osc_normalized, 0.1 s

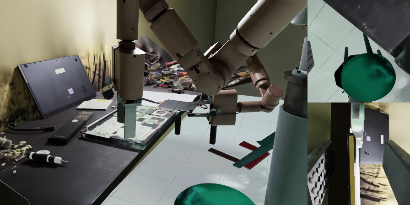R 408 -62 12, 88 47 -2, 2 2 100, 42. L 438 413 121, 5 0 -100, 65 -76 3, 82. Camera 141 915 364, 39 -87 -31, -91 -41 0

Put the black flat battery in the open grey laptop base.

[0.001, -0.003, 0.001, 0.000, 0.000, 0.000, 1.00, 0.000, 0.000, 0.000, 0.000, 0.000, 0.000, -0.98]
